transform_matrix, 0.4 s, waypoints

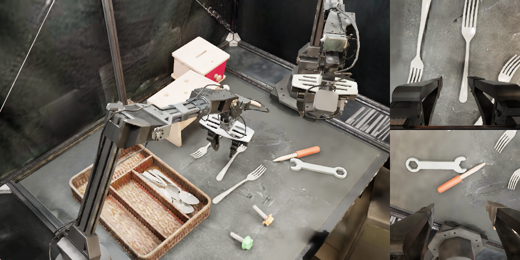R -167 -170 225, 1 -1 -100, 86 51 0, 59. L 22 -42 55, 6 -13 -99, -97 -24 -3, 36. Camera -464 611 917, 49 -53 -69, -74 -67 0
right matrix: -0.507 0.862 0.006 -0.167 0.862 0.507 -0.006 -0.170 -0.008 0.003 -1.000 0.225; gripper: 0.059
left matrix: 0.233 -0.971 0.060 0.022 -0.963 -0.239 -0.128 -0.042 0.138 -0.028 -0.990 0.055; gripper: 0.036

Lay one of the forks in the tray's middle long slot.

right matrix: -0.507 0.862 0.006 -0.167 0.862 0.507 -0.007 -0.171 -0.009 0.002 -1.000 0.225
left matrix: 0.193 -0.981 0.037 0.010 -0.972 -0.196 -0.129 -0.060 0.134 -0.011 -0.991 0.064
